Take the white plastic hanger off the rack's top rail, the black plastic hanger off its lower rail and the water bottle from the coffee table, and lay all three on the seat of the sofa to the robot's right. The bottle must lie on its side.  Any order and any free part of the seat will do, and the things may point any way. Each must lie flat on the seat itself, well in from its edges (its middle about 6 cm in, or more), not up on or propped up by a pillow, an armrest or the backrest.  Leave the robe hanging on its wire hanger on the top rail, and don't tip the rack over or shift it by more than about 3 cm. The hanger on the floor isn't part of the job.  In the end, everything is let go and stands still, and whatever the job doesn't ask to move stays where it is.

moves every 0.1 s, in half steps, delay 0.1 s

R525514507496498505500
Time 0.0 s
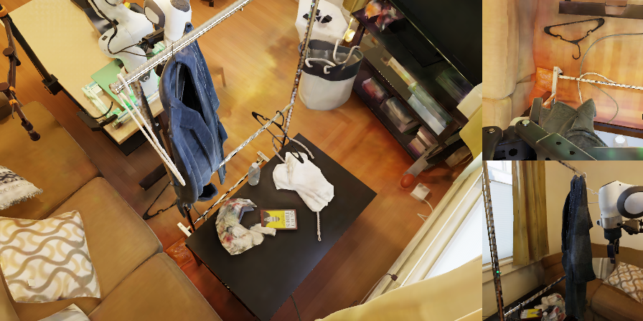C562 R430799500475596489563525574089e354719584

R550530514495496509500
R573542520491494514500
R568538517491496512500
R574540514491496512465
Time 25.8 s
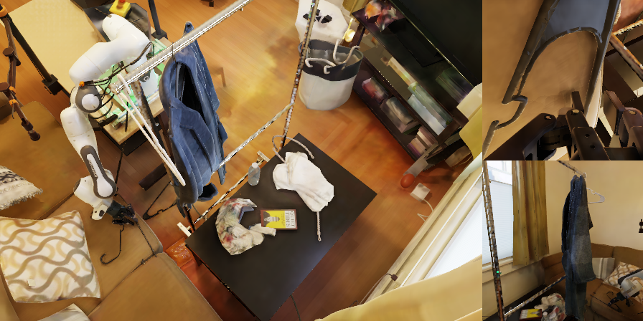C562 R368955394561575475573458553027e335821491

R499506497
R501504498
hold
hold
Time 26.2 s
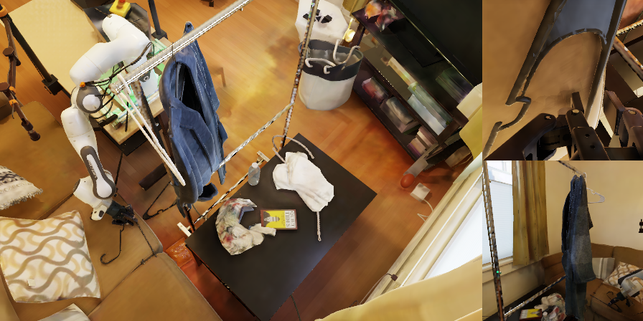C562 R368955394561575475573458553027e335821491

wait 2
R488476504
R478452509
R470412512
R467374520
R479340522503498497500e431336507
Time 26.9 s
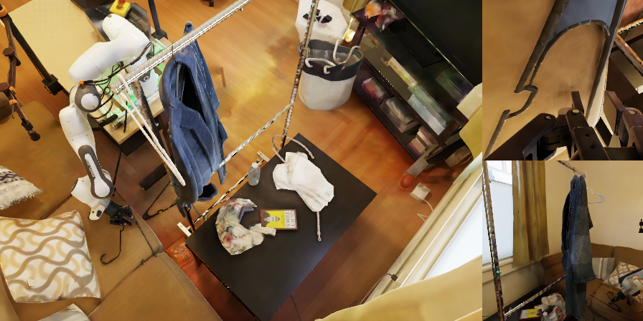C562 R365950392561575474573458554027e332816491

R491320524505498498500e439318510
R502360530507498498500
R524364534511494498500
R543366533518494496500
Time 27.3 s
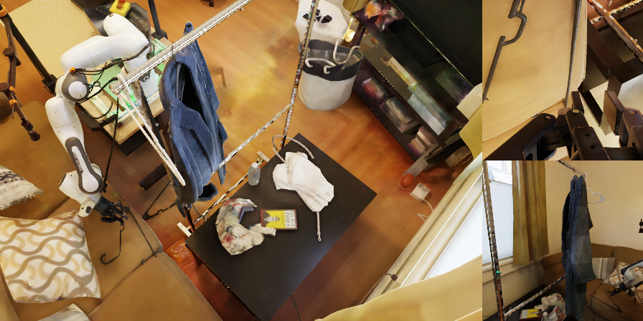C562 R363929389563573474572457554027e327800491

R558354528522494493509
R566340518524494494509
R567332514525494494516
R567332516525496496509
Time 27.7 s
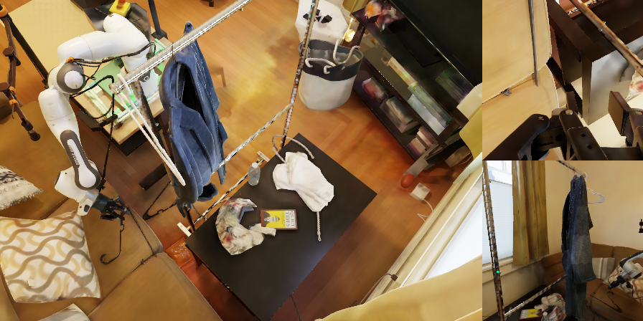C562 R372909388568571481567449554038e328786491

R566336518525496496507
R563340521524498498500
R559344526524498498500
R556346527524500498500
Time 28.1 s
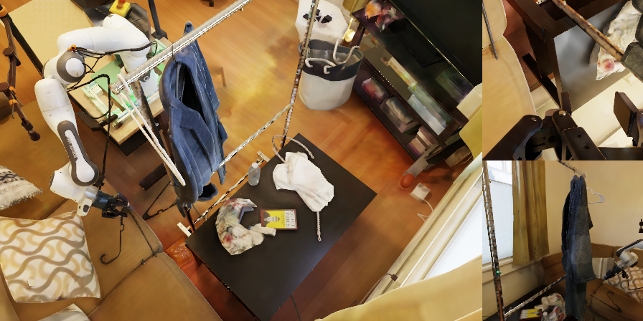C562 R383885385572569489563442551045e333771490

R554346528522500499500
R551346529522500499500
R550346531522502499500
R547348534522502499500e540396536
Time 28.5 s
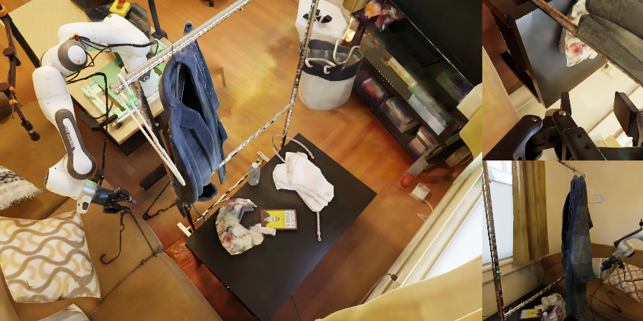C562 R392861384575566495560435547045e337760492

R545350535519504501500e542400541
R542350537519504501500
R539350538518504502500
R536352541520504503500
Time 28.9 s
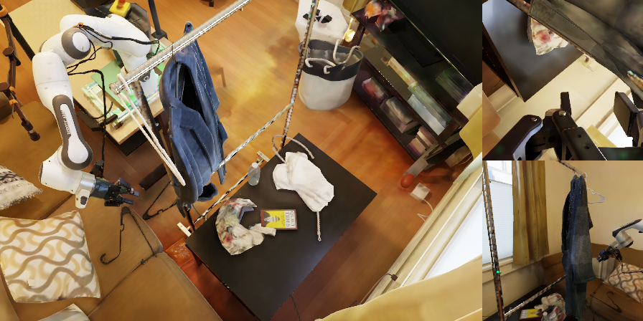C562 R401837384578562499556430544045e342749496

R532352540520506503500
R527352537519506501500
R520350537517508500500
R514350537518508498500
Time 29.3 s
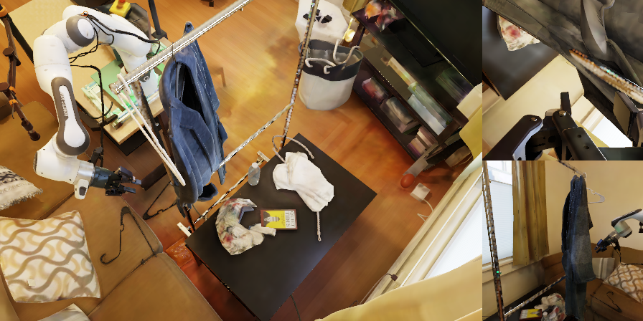C562 R409813387580560503554426539045e347740501

R507350539518510498500
R503350539518510496500e530442551
R496352541519512494500e528446553
R491352543520512492500
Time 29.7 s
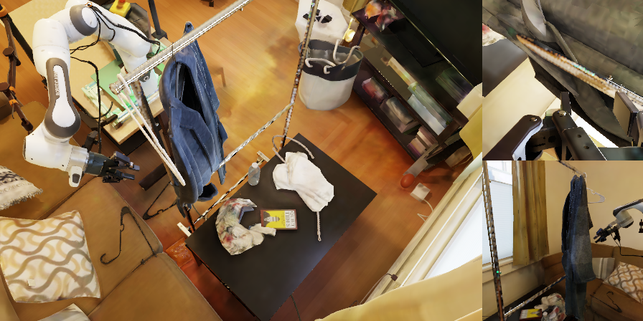C562 R413788390584555504550420534045e350733507

R479356546521512490500
R470358547519514488500
R461360548521514482500
R456362550521516478500
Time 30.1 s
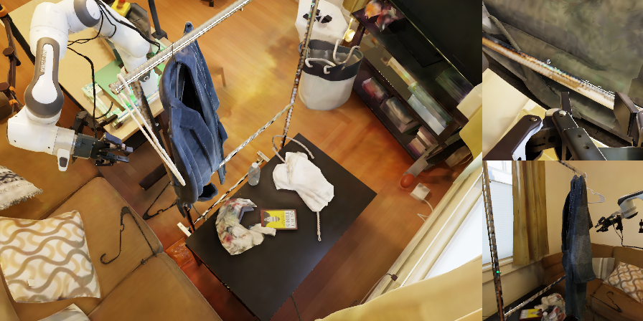C562 R411763395589546505543414528045e352728513

R449364552522516476500
R445368550522516474500
R442372553525516473500
R440374553526514471500
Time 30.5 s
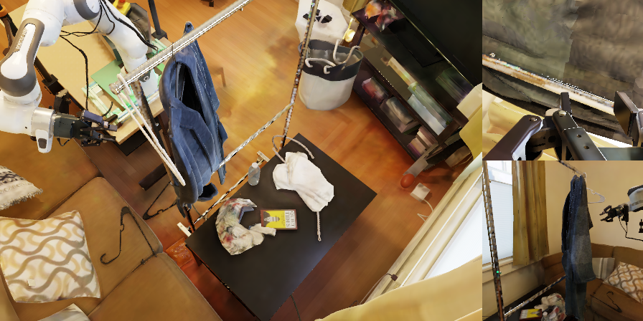C562 R405739402596529503528406522045e351724519

R440376553524514468500
R438378552524514468500e523468553
R457426537522512480500e525474541
R475474523519510494500
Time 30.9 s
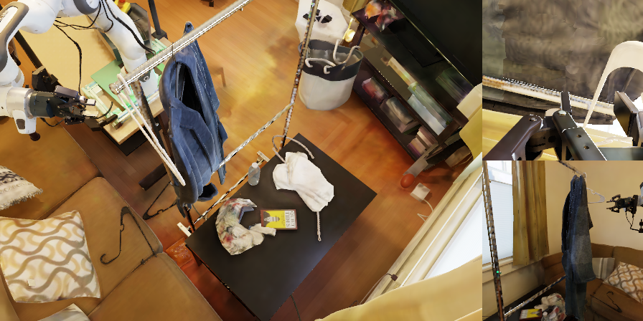C562 R396717409600509501509402516045e351722524

R492510510516508504500
R499522504515508505500
R497528501515508505500
R497530501517508506500
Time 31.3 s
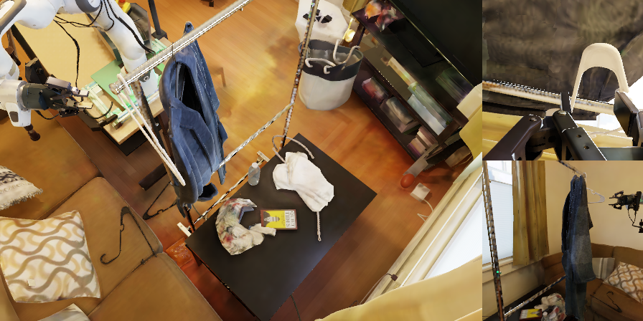C562 R395714410600508500508402516045e352721526

R496530501517508506500
R496530501517508506500
R496530501515508505500
R496530501515508505500
R496530501515508505500
R496530501515508505500
R496530501515508505500
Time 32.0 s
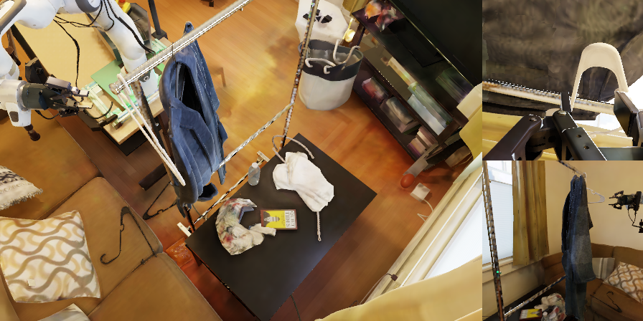C562 R395715410600508500508401514045e352720526

R497528501513506505500
R498520499509506503500
R498512499505504504500
R499506497
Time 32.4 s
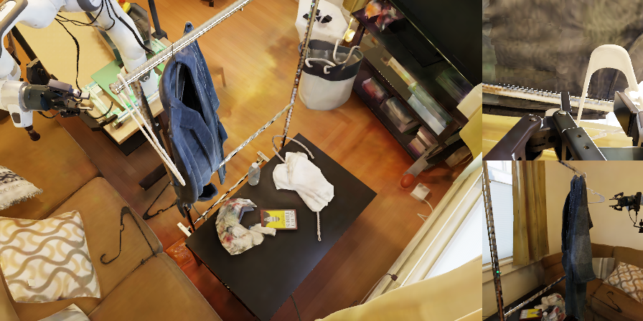C562 R395717411600510499510401510045e353720527

R499504496
R499504496
R499504496
R499504496
R499504496
R499504496
R499504496
R499504496
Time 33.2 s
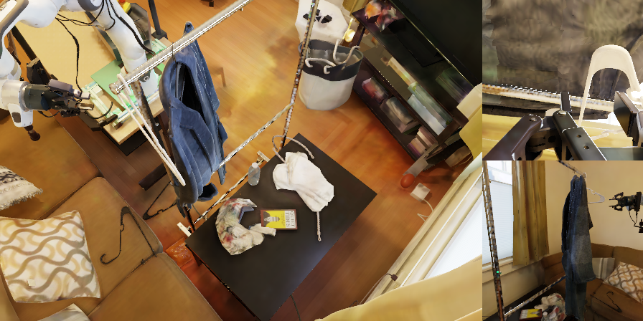C562 R395718411599510499510401509045e354720527

R499504496
hold
hold
hold
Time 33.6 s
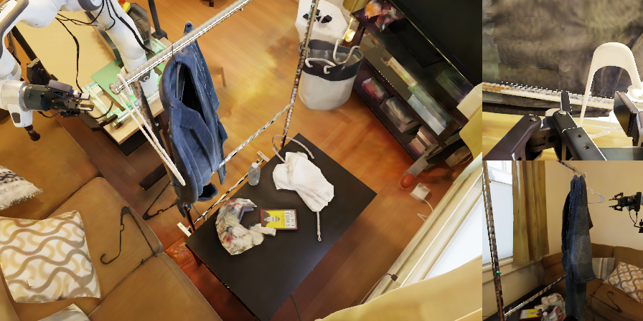C562 R395718410599511498511401509045e354719527

hold
R529498491
R556496480
R563496480
R577494475
R581494472
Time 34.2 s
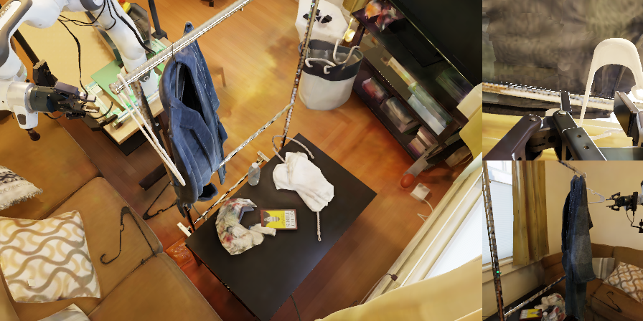C562 R403717408599511498511401509045e356719527

R567494475
R570494477
R575494476
R575496481
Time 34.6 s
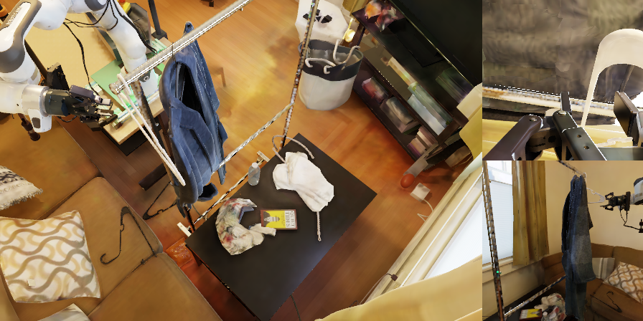C562 R414717404599512497512401509045e358719525

R578500486
R561502490
R545502493
R531500496
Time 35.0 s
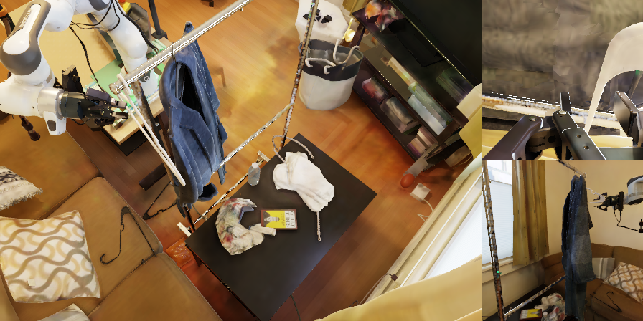C562 R424717403599512498512401509045e360719524

R522498497
R516496497
R510496497
R507494498501500498460
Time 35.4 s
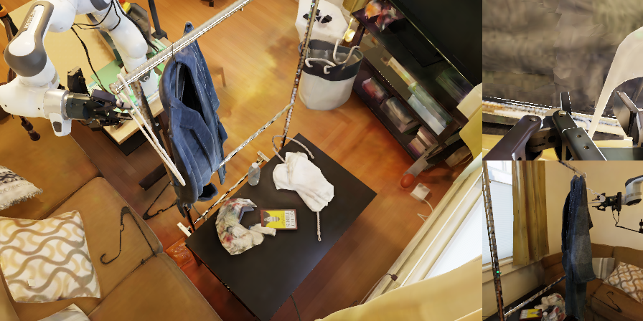C562 R426718403599512498512401508045e361719524

R505494498501500498460
R505494498501500498460
R505494498501500498468
R505494498501500498478
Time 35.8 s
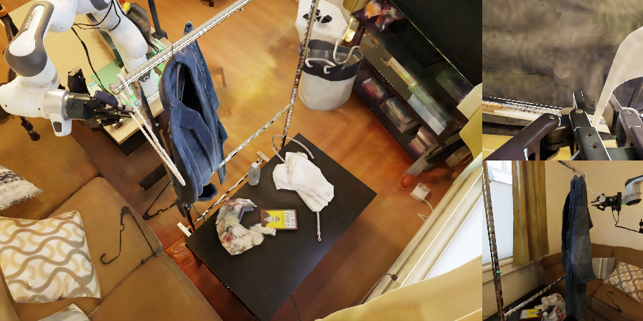C562 R426717402599512498512401508013e361719524

R504498499501500498488
R502502501501500498493
R502502501501500498493
R502502501501500498493
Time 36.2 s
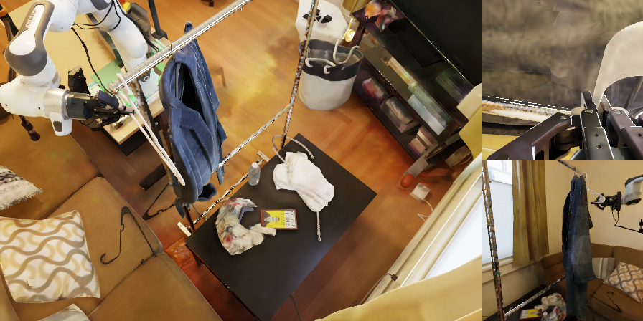C562 R427717402599511497512401509007e361719524

hold
hold
hold
hold
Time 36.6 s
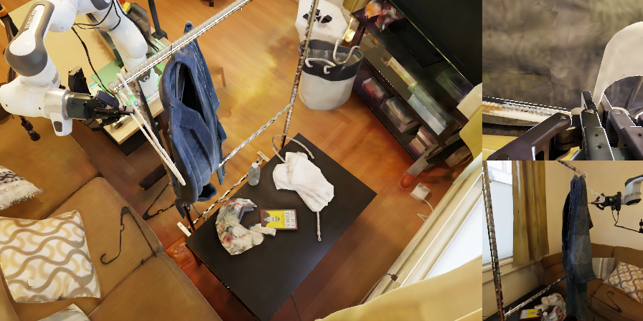C562 R427717402599511498511401508007e361719524

R498478499
R495452496
R493428495
R493408495
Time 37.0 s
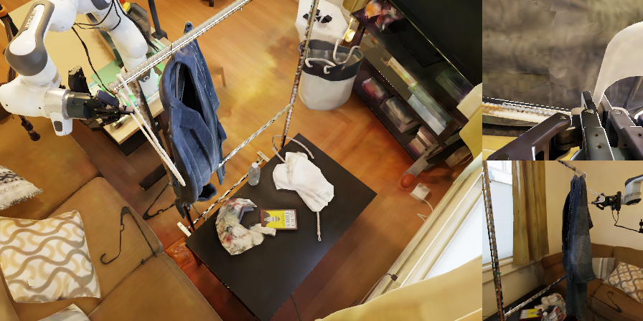C562 R427715402599511497511401507007e361719524

R479412510
R465424521
R444450541
R434466557
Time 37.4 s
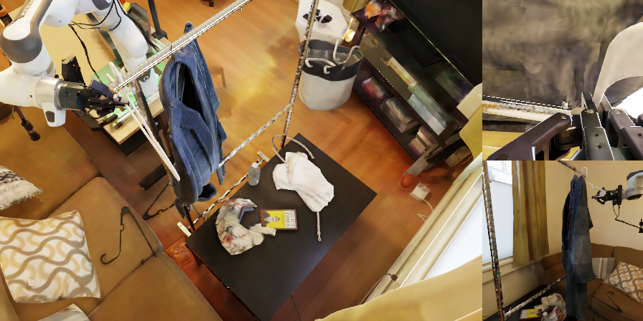C562 R425705404599511496512401508007e362718525

R433476561
R453486547
R465494543
R476496538
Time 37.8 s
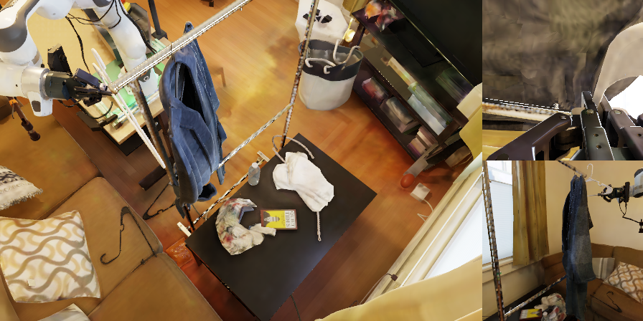C562 R416703410599511496511401507007e363717529

R477496539
R476496536
R478496532496496501494
R478496530494496500494
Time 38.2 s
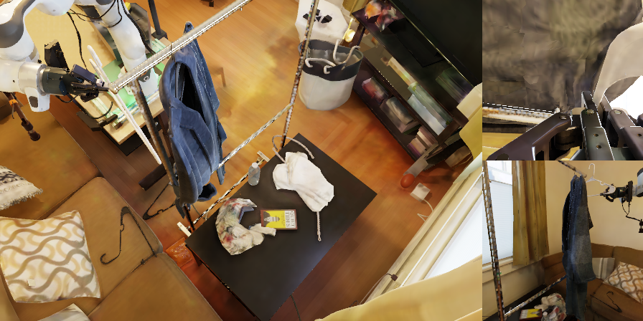C562 R413703413599511496511401506007e365715532

R481494529494496500494
R482494527494496498494
R482494527494496498494
R487494523494496500494
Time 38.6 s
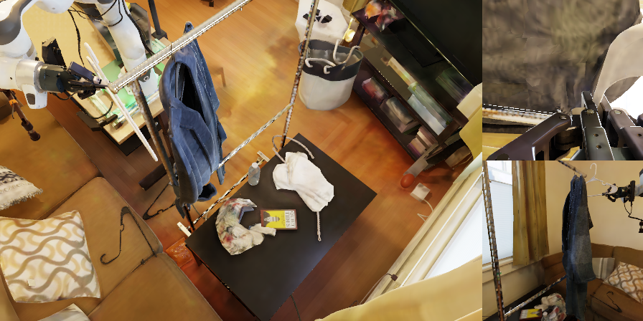C562 R411703415599511496511401506007e366715534

R491494520494496500494
R496494516494496500494
R496492516494496498494
R497492514494496498494
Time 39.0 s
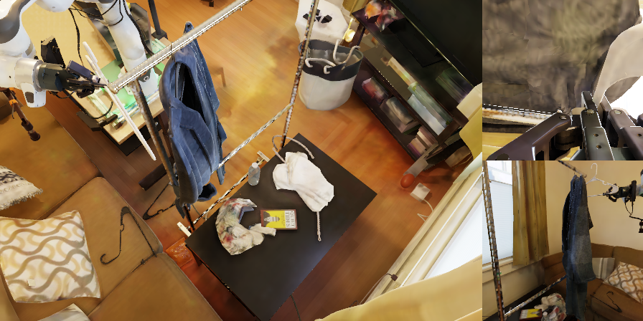C562 R411703416599512496512401506007e367714534

R495492513494496498494
R495492513494494500494
R495492513494494500494
R495492513494494500494
R495492513494494500494
R495492513494494500494
R495492513494494500494
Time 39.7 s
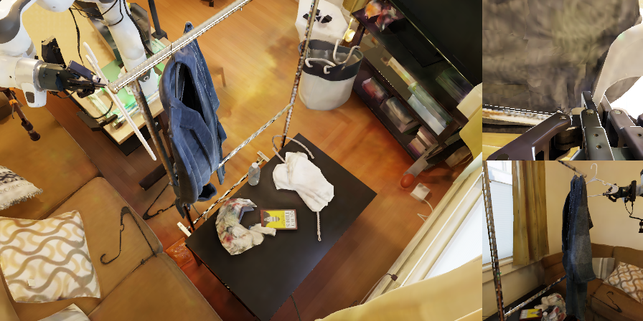C562 R411703416599511496512401506007e367714534

R493492512496496499494
R495492509
R496492505
R501492503
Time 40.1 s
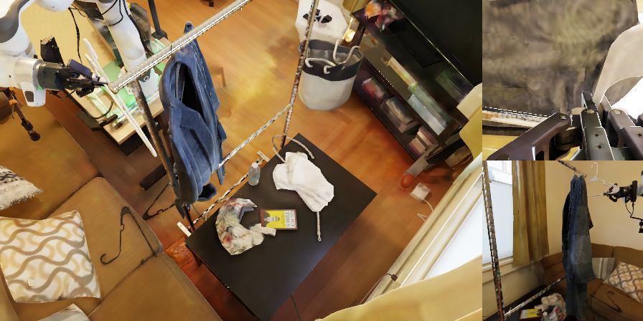C562 R410703418599511497511401507007e367714535

R502492501
R502492501
R502494501
R502494501
R502494501
R502494501
R502494501
R500494500
R500496500
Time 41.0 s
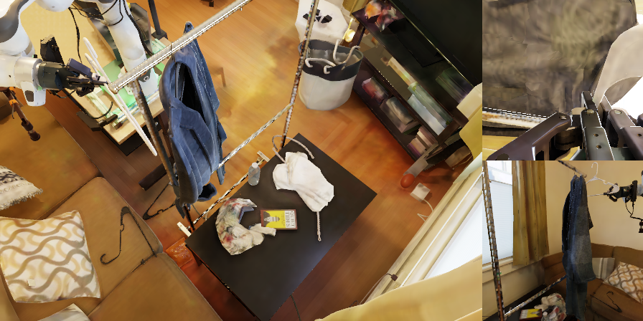C562 R410703418599511497511401508007e367714535

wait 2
R496526494506504507494
R491556488514506514494
R489586483522510521494
R492580482520510520494
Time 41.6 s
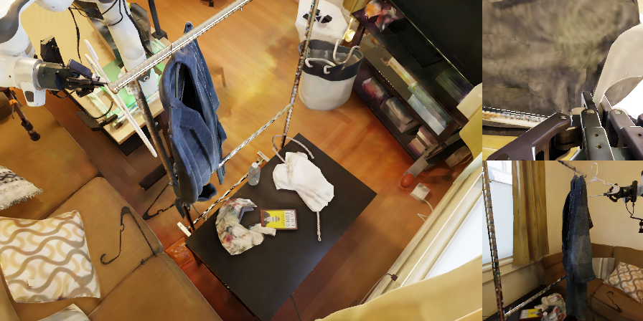C562 R409706418599514497514401505007e367714535

R491586478522514521494
R490594475525516524494
R491608473528518527494
R493586478523516523494
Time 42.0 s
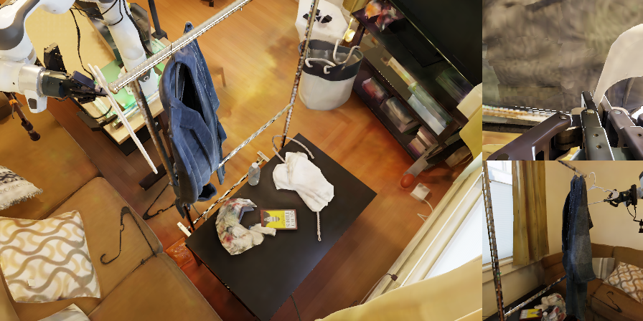C562 R407718416597523495523403495007e367714535

R492588480523516523494
R492594482525518526494
R488608481528520529494
R487614483529520532494
